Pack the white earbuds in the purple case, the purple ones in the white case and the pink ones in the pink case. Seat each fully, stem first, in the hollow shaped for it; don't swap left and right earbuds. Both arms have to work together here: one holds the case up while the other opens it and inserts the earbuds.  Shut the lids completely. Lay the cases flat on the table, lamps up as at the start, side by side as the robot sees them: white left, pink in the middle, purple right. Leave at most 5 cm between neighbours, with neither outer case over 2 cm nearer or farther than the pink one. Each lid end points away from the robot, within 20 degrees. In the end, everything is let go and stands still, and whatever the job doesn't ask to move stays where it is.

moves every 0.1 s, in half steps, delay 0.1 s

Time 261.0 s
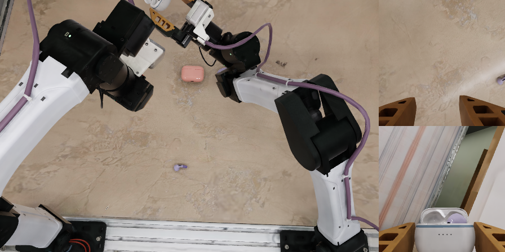C572 R486633361421455541558462572049 L472656319507597522582507444034

R491538511488498497500 L578596399487596513500
R492524506492500498500 L578596399487592511500
R496512504 L577598409487582511500
R498504504 L573604418487574513500
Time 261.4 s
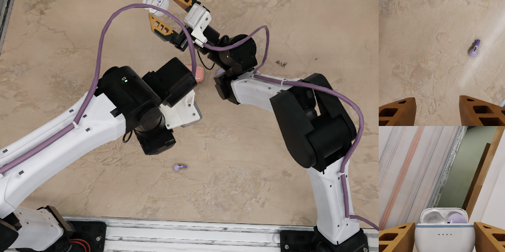C572 R484638362419458542557465574049 L485672298504600506539504408034

R500502506 L549598445491552511500
R500502506 L526590466494534506500
R500502506 L507568488496518502500
R502502506 L498556498498510502500
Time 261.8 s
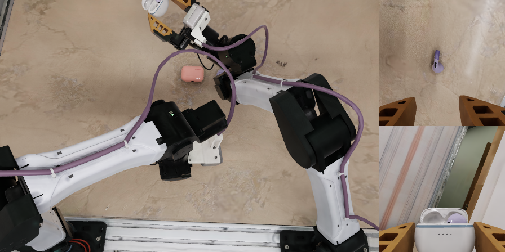C572 R484638362419458542557465575049 L493686287499600500513500401034

R502500504 L498538502500506500500
R502500504 L496528502
R502500504 L496522502
L494520500
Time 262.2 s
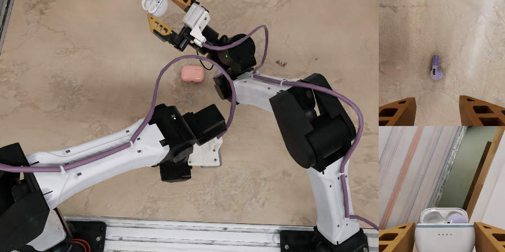C572 R484638362419459542557465575049 L493689287499600499512500401034

L492520498
L492516498
L498508502
L500504502
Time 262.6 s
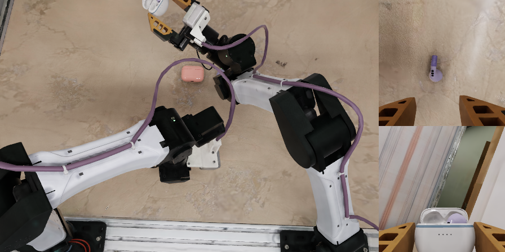C572 R484638362420458543557466574049 L493691287499600499510499401034

hold
hold
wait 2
L502524504500494500495
L505544510502490498495
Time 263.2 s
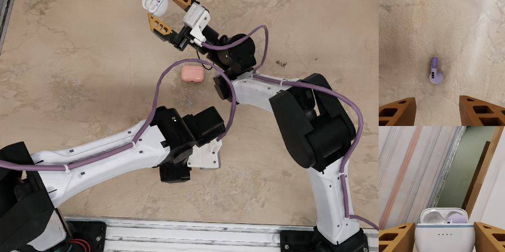C572 R484638362420458543557466574049 L493691287499600499510500400034

L507542510502490498500
L505540510502490498500
L505532510502490496500
L502526508502490498500
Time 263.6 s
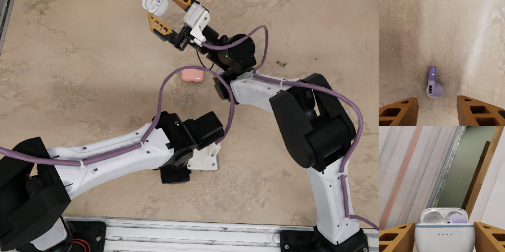C572 R484638362420458543557466574049 L493699287498600499510499401030

L498522506500492500500
L500516506500492498500
L500510504500492498500
L498506504500492500500
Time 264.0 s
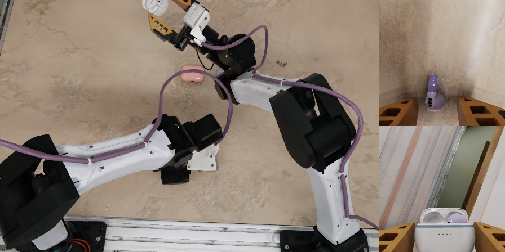C572 R484638362420458543557466574049 L493702287498600499511499401030

L500504502500494500495
L500504502500494500495
L500504502500494500494
L500504502500494500494
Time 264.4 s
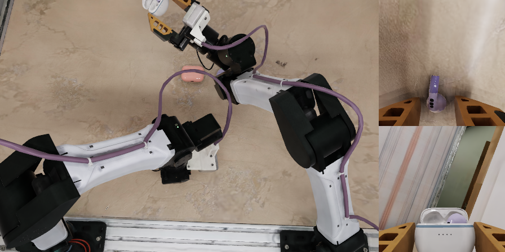C572 R484638362420458543557466574049 L493702288498600499512499401025

L498504500500494500494
L498504500498494500494
L496504496498494502494
L494504494496496502494
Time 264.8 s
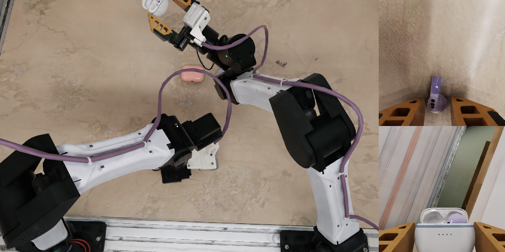C572 R484638362420458543557466574049 L493702288499600500513500401017

L494498492496498502494
L492492492496498504494
L496480492496500502495
L498470494498500500507
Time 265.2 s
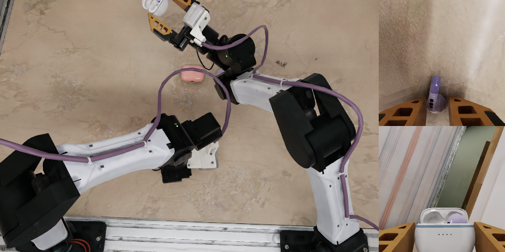C572 R484638362420458543557466574049 L493702288499600500514500401015

L498470496
L498470496
L500472498
L500472498
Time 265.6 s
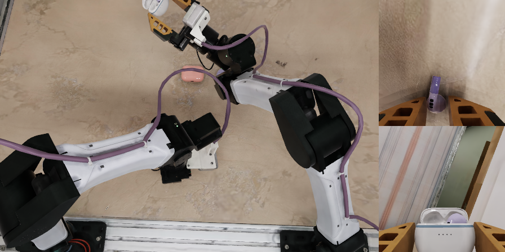C572 R484638362420458543557466574049 L492702288498600499514499401015

L502472500
L502472500
L504476502
L502484502
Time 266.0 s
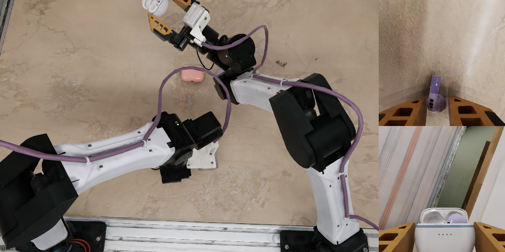C572 R484638362420458543557466574049 L492700288497600498514499401015

L502490502
hold
hold
hold
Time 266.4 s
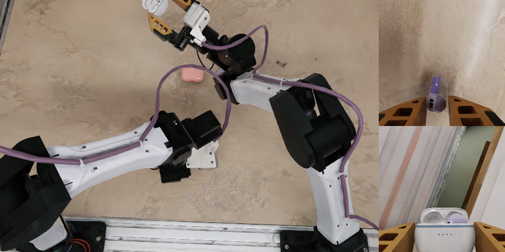C572 R484638362420458543557466574049 L492699288498600499514499401015

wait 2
L504500502500528500500
L504500502500556500500
L504502502500580500500
L500504500500594500500
L500506500500600502500
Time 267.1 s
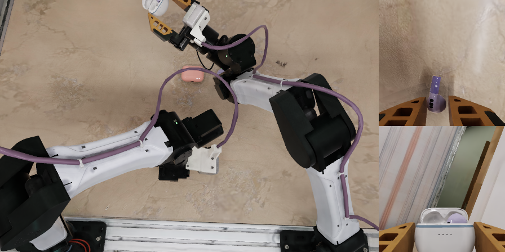C572 R484638362420458543557466574049 L493698288499600499492499400015

L500506502500602500500
L502508502502594500500
L502508504502584500500
L504512504502564500500
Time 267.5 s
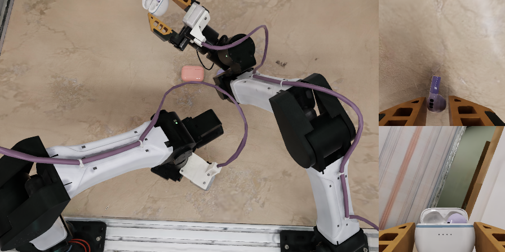C572 R484638362420458543557466574049 L493698288499600500450499413015

L504516504502546498500
L502524502502528500500
L500532500500518500500
L498532500500512502500
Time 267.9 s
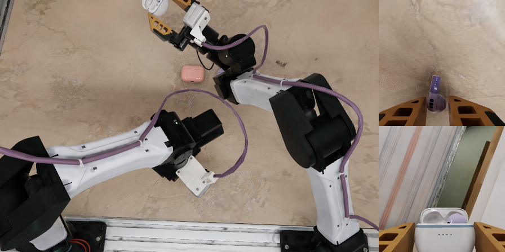C572 R484638362420458543557466574049 L493698288499600500433500425015

L496532498500508502500
L494530498498506504500
L492530496498506504500
L492530496498504504500
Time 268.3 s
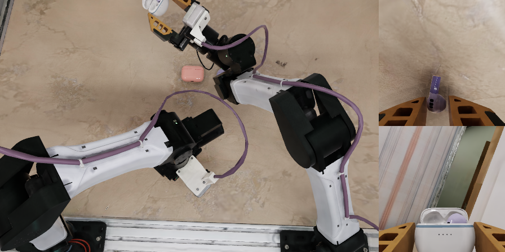C572 R484638362420458543557466574049 L494698289500600501432501427015

L492530496498504504500
L494526496498504504500
L496522498
L498514500
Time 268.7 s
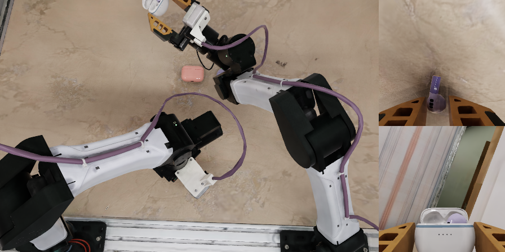C572 R484638362420458543557466574049 L493700288500600500431500428015

L498508500
hold
hold
hold
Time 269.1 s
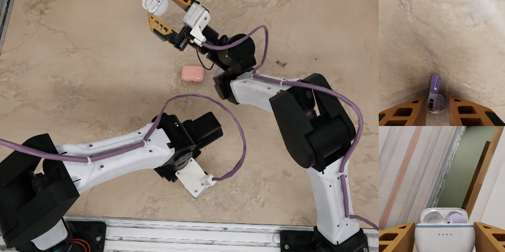C572 R484638362420458543557466574049 L493702288499600500430500428015

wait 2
R488502493500508500500 L498500500500500502517
R475504487500516500500 L498500500500500502517
R477504487500514500500 L494500498498500502511
R481508489500510500500 L494498496
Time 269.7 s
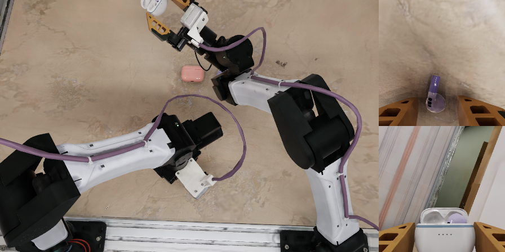C572 R482638362421457544560465572049 L493702288499600500430499428031

R496510498498508498500 L492490494498500504500
R506510504496508498500 L490482493
R506510504496506498500 L490466495
R506512504496506498500 L490450495
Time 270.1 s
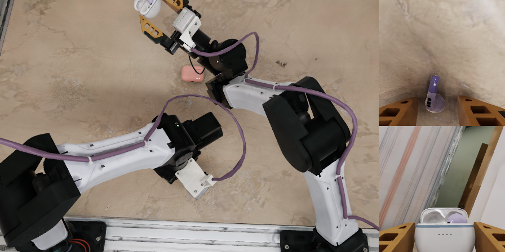C572 R480638360422457546561465571049 L493702288498600500430499428031

R504508502 L496436498498494502500
R502504500 L506422502502488498500
L508428500500468496500
R500496498 L504436496498448494500
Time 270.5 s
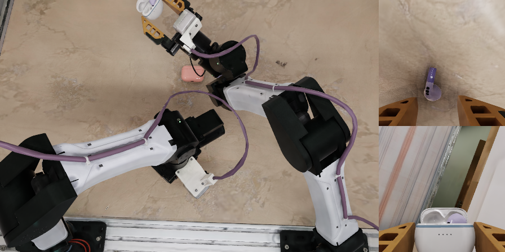C572 R481640361423458548563466570049 L493698288496600498432496427031

R498494496 L502446494494422494500
R498492496 L505450490492404494500
R498492496 L510452491490390493500
R498492496 L512454493489382491500
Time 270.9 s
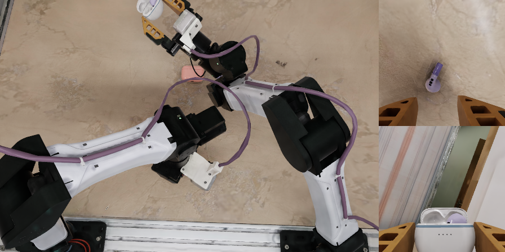C572 R481640361423459549563466570049 L493695287497600496458495409031

R500490496 L510456493487376491500
R500490496 L512456491487374491500
R500490496 L512458491486374493500
R500488496 L509460489486374493500
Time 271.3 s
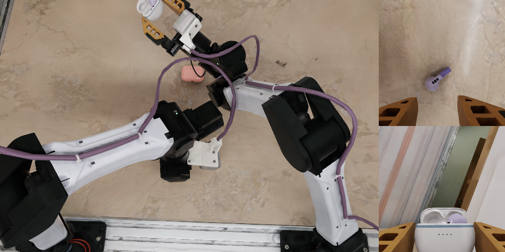C572 R481641361423459549563466570049 L494694287501600491513491401031

R500490496 L507464488482374497500
R500490496 L505466486480374499500
R500492498 L505468488478374503500
R500496498 L505470488476374505500
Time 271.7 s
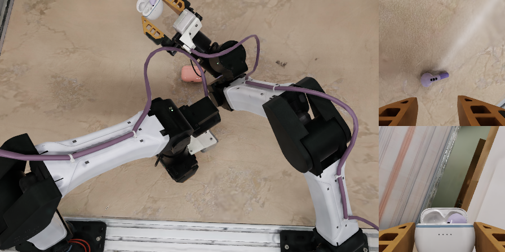C572 R481640361423458549563466570049 L495693286506599486564485425031

L505470490474374508500
L505470490473376510500
L505470490471376510500
L505472490471376512500
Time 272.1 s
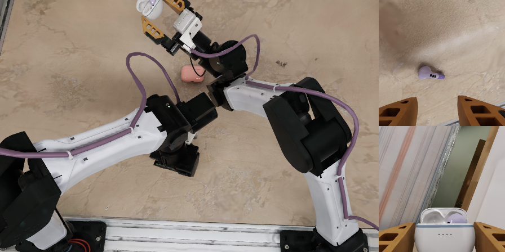C572 R481639361423458549563466570049 L496692285511597481595484474031

L505472490471376512500
L505474490471378512500
L503476490473386510500
L506474494476394507500
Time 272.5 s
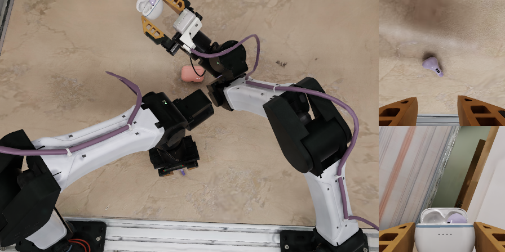C572 R481639361423458549563466570049 L496692284515596475595493531031

L510472499484416501500
L512474505490434497500
L508484508496456494500
L502492508498472494500
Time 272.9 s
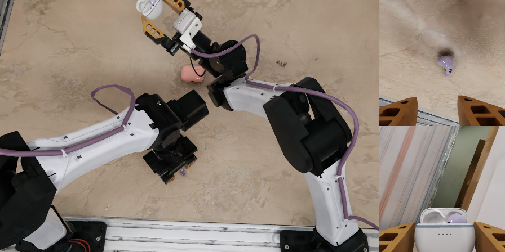C572 R481639361423458549563466570049 L495692283519595474577502564031

L504488508500482492500
L508482508502488492500
L510478507502492492500
L508478506502492492500
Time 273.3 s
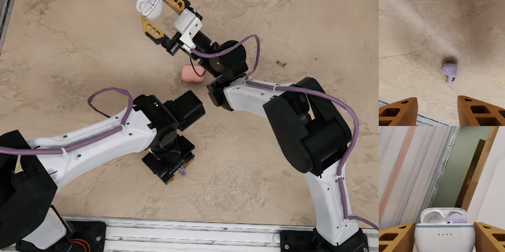C572 R481639361423458549563466570049 L495694283520594474572504569031

L508478504502494492500
L508478504502494492500
L508478504504494492500
L506482504504496494500
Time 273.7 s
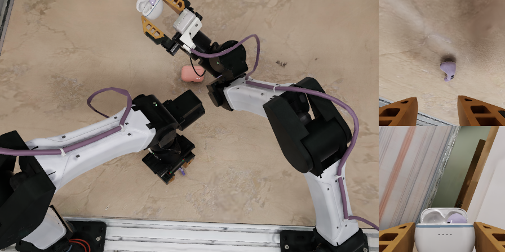C572 R481639361423458549563466570049 L495693284522594474571503570031

L504490504
hold
hold
hold
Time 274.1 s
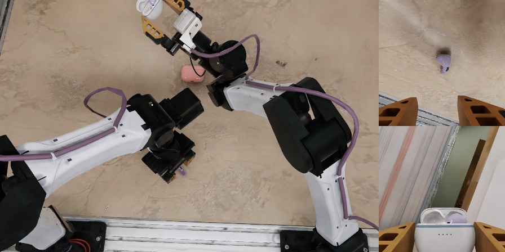C572 R481639361423458549563466570049 L496691284524594476570500571031

L501518512500500498500
L499534524502498498500
L494548526
L489560521498498502500
L490562509
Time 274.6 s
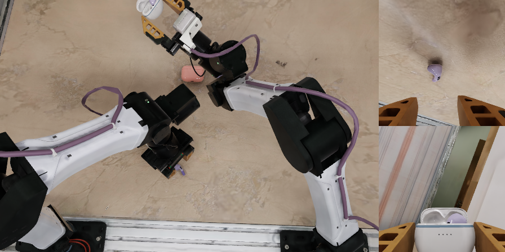C572 R481639361423458549563466570049 L495693287527594478567498574031

L494558500496504504500
L496546496498506504500
L496538496498506504500
L496530494498506504500
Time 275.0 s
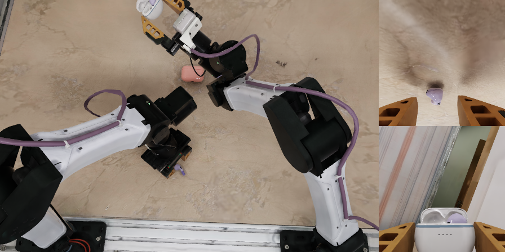C572 R481639361423458548563466570049 L495699288527594478566499575031

L496526494496506504500
L494524492496506504495
L494524492496506506495
L494522492496506504494
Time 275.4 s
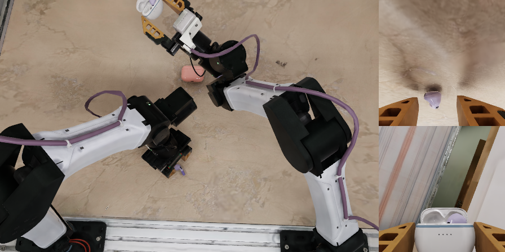C572 R481639361423458548563466570049 L495699289528594478566498575029

L494522492496506506494
L494518492496506504494
L496512494498504502494
L496504494498502502494
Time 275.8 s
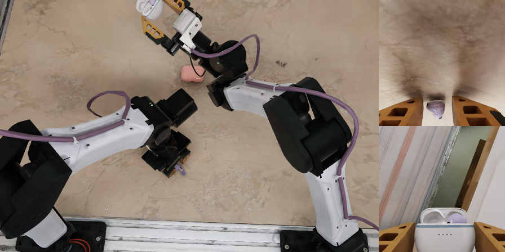C572 R481639361423458548563466570049 L494702288526594477567500574020

L494504492498502504494
L492498494498500504494
L490492493496500504494
L490482493496500506495
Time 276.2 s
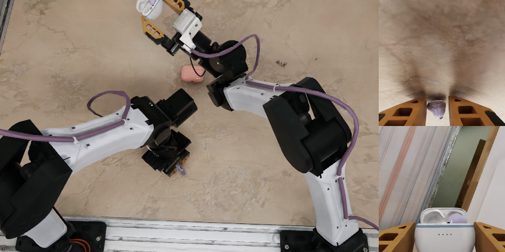C572 R481639361423458548563466570049 L494702288526594476568500573015

L489470491496500506495
L489454491496500506507
L494440496
L502430504502500500500
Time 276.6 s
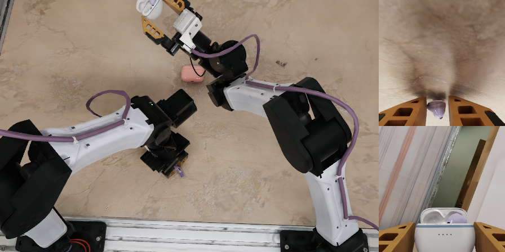C572 R481639361423458548563465570049 L493701287524594474568503573015

L506424508506500496500
L502436504506500496500
L498448502
L498460498
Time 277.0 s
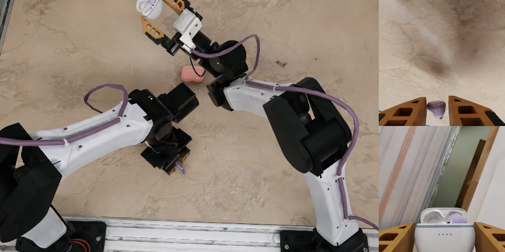C572 R481639361423458548563465570049 L494696288524594475568502573015

L498464500
L500464502
L500464502
L502468502
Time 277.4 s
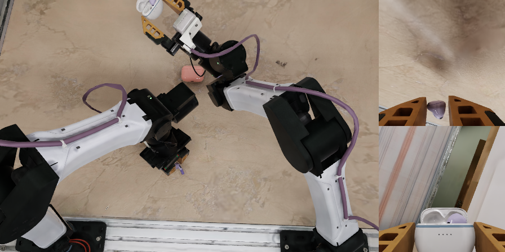C572 R481639361423458548563465570049 L494694288524594475568502573015

L500480502
L498494500
hold
hold
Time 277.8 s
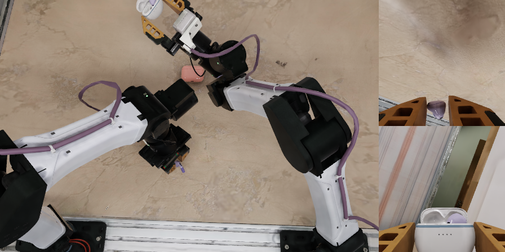C572 R481639361423458548563465570049 L494691288526594476568500573015

hold
L500504502
L500504502
L500502502
L500504502
L500504502
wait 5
L467492510504504502500
L433482518508508502500
L390462530514506499500
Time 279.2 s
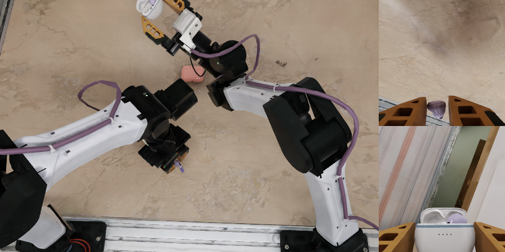C572 R481639361423458548563465570049 L493690289525594477568499573015

L358448534518506499500
R504500508502506500500 L344440535520506499500
R511498515502514500500 L342444533520510499500
R484506507502526500500 L345450529518510501500
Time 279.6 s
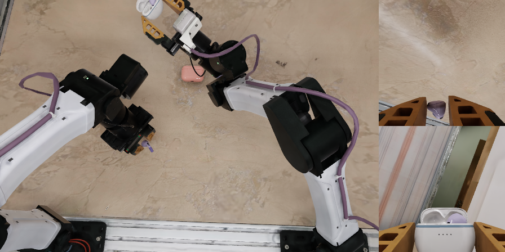C572 R481639361423458548563465570049 L473681300530595491563487576015

R458514498502538500500 L349454527516512501500
R415526479502546498500 L358446532520510499500
R386540467500550496500 L364432546526508496500
R372552469500552494500 L371416564532502500500
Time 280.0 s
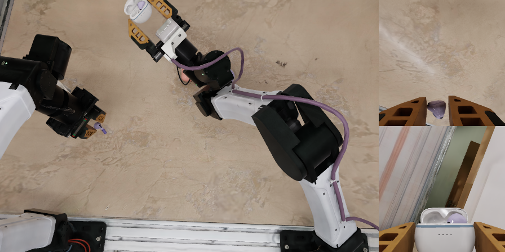C572 R472637356430455555571464561049 L447674308530595502558480579015

R373574479496554492500 L378408573536498502500
R393582492493548490500 L399398588539492508500
R414578497493542490500 L414398599539484510500
R455564515491532490500 L466392606541484514500
